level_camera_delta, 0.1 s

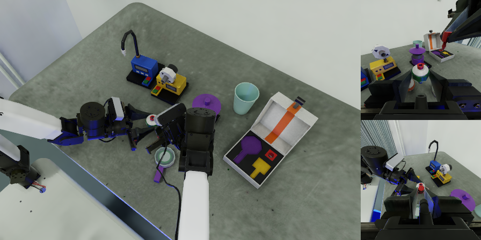R -50 614 349, -51 52 68, 80 1 60, 14. L -87 695 394, 91 28 31, 32 -1 -95, 44. Camera 821, 0 87 50, 100 0 0

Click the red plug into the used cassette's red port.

R495525517499507500486 L473498562501481499487
